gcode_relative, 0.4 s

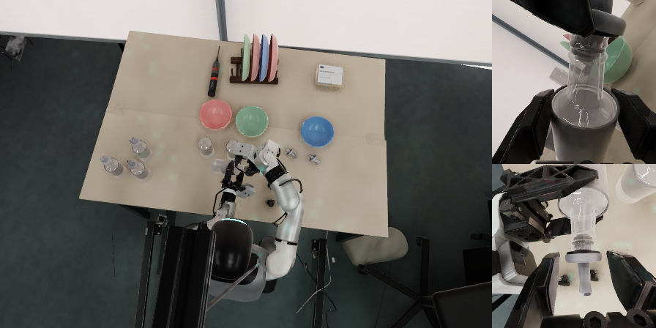R 321 -6 153, -15 33 -93, 95 -21 -22, 44. L 333 45 118, 100 -8 5, 0 -54 -84, 53. Camera -32 -43 1367, 29 4 -96, 15 -99 0

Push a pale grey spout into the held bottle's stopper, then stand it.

T1 G91 G1 X-0.4 Y-20.9 Z24.3 A0.0 B0.0 C0.0 S44.0
T2 G91 G1 X0.2 Y-0.1 Z0.3 A0.0 B0.0 C0.0 S41.8
